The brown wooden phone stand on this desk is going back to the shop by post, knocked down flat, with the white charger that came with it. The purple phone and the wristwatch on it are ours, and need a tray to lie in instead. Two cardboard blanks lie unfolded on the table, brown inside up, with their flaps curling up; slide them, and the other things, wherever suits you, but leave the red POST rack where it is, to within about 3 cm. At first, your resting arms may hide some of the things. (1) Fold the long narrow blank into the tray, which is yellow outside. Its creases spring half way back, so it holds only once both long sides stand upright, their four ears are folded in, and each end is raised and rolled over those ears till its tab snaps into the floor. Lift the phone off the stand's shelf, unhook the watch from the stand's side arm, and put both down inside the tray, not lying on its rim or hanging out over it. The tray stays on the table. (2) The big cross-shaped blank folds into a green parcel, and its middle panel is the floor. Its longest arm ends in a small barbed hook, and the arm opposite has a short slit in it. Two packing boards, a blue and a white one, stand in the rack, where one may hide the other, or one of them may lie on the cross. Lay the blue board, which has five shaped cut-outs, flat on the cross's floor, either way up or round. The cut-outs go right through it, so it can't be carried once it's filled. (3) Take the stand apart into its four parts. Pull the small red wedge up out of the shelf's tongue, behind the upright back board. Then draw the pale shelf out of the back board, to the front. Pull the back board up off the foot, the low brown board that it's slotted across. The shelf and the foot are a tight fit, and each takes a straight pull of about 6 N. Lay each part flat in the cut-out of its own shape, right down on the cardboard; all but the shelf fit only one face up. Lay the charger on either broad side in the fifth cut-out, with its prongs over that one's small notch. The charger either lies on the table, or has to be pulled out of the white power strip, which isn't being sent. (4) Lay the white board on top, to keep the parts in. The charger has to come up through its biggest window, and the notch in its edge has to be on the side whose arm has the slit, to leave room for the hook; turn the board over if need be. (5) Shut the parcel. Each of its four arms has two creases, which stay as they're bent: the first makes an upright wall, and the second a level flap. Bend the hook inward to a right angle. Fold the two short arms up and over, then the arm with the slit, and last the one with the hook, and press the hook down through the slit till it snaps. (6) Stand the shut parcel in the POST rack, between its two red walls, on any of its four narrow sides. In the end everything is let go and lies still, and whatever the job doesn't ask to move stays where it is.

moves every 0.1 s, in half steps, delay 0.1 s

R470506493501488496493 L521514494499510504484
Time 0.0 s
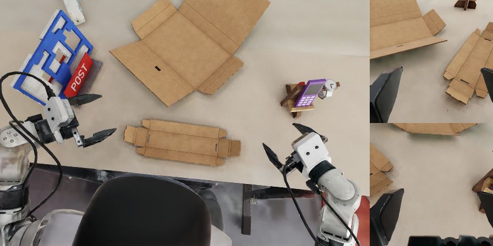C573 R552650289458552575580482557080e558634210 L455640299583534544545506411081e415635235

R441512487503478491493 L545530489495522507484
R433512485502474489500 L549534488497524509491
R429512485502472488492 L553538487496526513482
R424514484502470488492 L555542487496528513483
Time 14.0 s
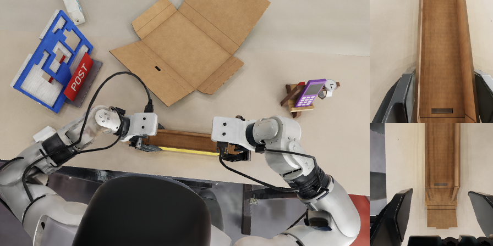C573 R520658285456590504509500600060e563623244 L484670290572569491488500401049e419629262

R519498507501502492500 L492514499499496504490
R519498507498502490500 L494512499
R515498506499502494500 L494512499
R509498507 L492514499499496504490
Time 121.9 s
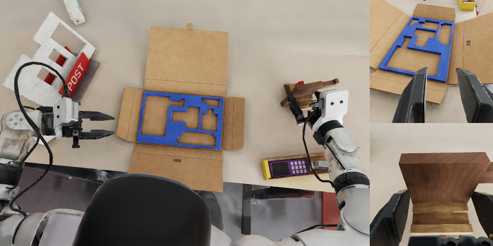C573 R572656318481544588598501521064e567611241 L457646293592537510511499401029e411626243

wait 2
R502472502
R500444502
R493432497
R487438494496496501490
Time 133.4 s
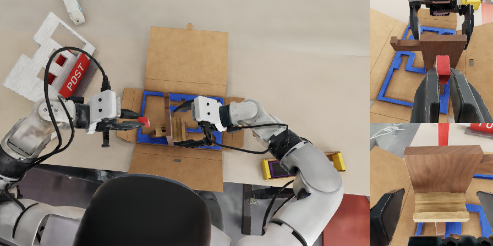C573 R492652294410544492492501600079e555617259 L475639293584553511509506401011e411620252

R533454517494514501486 L483498519536498522490
R516444526488526498486 L484498525542498523490
R503438528479534495476 L485498523540498524490
R495440529477538494483 L487500522538498522490
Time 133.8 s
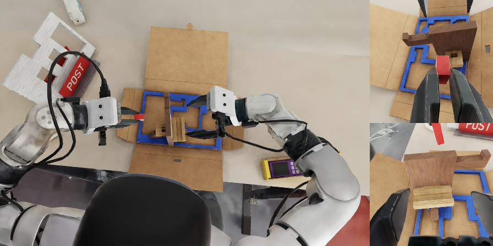C573 R498644297411545499501505600063e558612256 L472639296577559522507527404011e410618250

R489446530475540494475 L489498520534498521490
R483450531475540494483 L489500520532498519490
R469458531475540494482 L489500518532498519490
R461462533475540494490 L489500518532498519490
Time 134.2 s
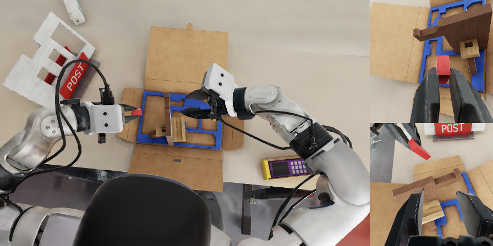C573 R496635303414549514525517595033e558604257 L471639299570562535503546411011e409616249

R445472533475540494495 L491500518532498519490
R435478535477538494500 L491500520531498517490
R455486524483526495500e465508534 L492502513520498513490
R458490525485526494500e459516533 L491506510516498512490e497482494
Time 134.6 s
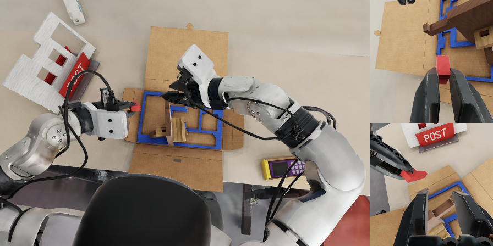C573 R485631308421556525546528585026e552601263 L470638302564561546499561421011e409615248

R448486531487528496500 L492504511518498513490e497478496
R444486529487526496500 L491506510518498513490
R444486531487528496500 L494502511520498511490
R443488534485530494500e420522533 L492504511520498513490
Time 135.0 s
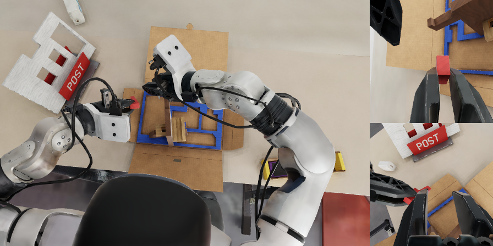C573 R476630313427561532559532574026e543603269 L469638303560560553495569428011e408612248

R444486529485528496500 L490504512518498513490
R473488523491518497500 L490506512521498515490
R500494514498510498500 L488506514523496516490
R503494506 L488506516528496520490e501474506
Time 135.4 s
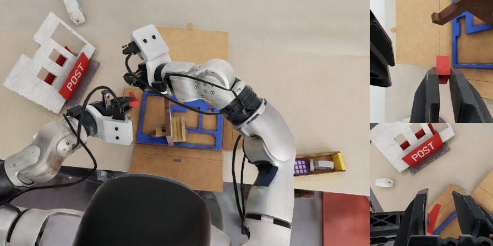C573 R468629317433565536569536563026e532606273 L468638305555557561491577437011e408611248

R498494500e488516502 L488504516528496520490e502474510
R498496500e486520502 L488504516530498519490
R500496502 L488504516529498517490
R505496505 L488506514529498517490
